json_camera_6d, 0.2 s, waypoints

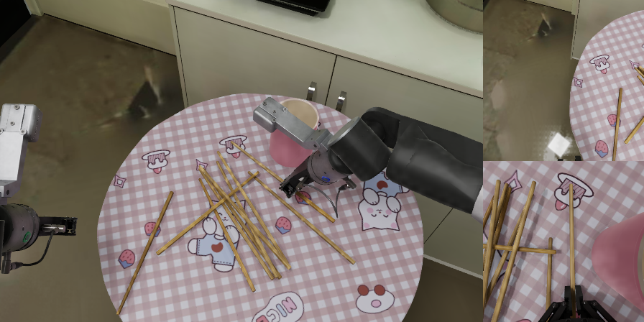R 86 42 931, -30 25 92, 68 -62 39, 5. L -277 98 754, 2 12 99, 100 3 -2, 15. Camera 823, 0 -53 -85
{"right": {"position": [0.086, 0.042, 0.931], "rotation": [-0.667, -0.745, -0.018, 0.682, -0.620, 0.389], "gripper": 0.005}, "left": {"position": [-0.277, 0.098, 0.754], "rotation": [0.031, -0.993, 0.118, 0.999, 0.028, -0.023], "gripper": 0.015}}

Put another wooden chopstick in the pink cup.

{"right": {"position": [0.087, 0.022, 0.901], "rotation": [-0.637, -0.765, -0.092, 0.685, -0.617, 0.388], "gripper": 0.000}, "left": {"position": [-0.277, 0.098, 0.754], "rotation": [0.040, -0.992, 0.119, 0.999, 0.038, -0.022], "gripper": 0.015}}
